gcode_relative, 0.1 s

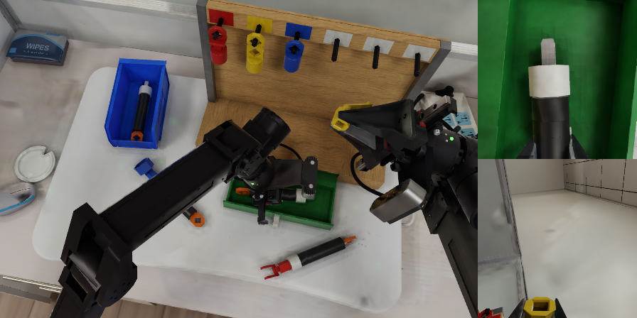R 380 -73 391, -3 96 28, 10 -28 95, 19. L 411 -21 26, 4 -41 -91, -99 -11 0, 24. Camera 120 1 817, 40 8 -91, 19 -98 0

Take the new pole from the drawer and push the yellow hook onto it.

T1 G91 G1 X-1.3 Y-6.1 Z0.9 A0.2 B-0.2 C-1.2 S0.0
T2 G91 G1 X0.1 Y-0.2 Z4.9 A-0.1 B-0.2 C0.0 S0.0
